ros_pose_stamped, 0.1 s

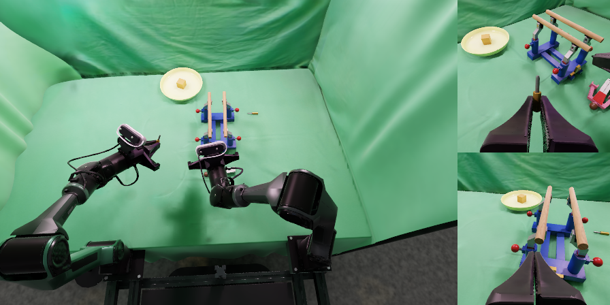R 323 5 123, 92 18 -35, 19 -98 0, 0. L 318 182 154, 66 -55 -51, -63 -77 1, 9. Camera -89 -36 883, 45 -2 -89, -3 -100 1
right_pose: {position: {x: 0.3233, y: 0.0052, z: 0.1226}, orientation: {x: -0.818, y: -0.080, z: -0.568, w: 0.055}}
right_gripper: {position: 0.0000}
left_pose: {position: {x: 0.3177, y: 0.1816, z: 0.1535}, orientation: {x: 0.819, y: -0.289, z: 0.466, w: 0.171}}
left_gripper: {position: 0.0093}

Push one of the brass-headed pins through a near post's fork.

right_pose: {position: {x: 0.3273, y: 0.0038, z: 0.1266}, orientation: {x: -0.816, y: -0.074, z: -0.571, w: 0.053}}
left_pose: {position: {x: 0.3190, y: 0.1830, z: 0.1547}, orientation: {x: 0.819, y: -0.287, z: 0.468, w: 0.169}}
left_gripper: {position: 0.0000}
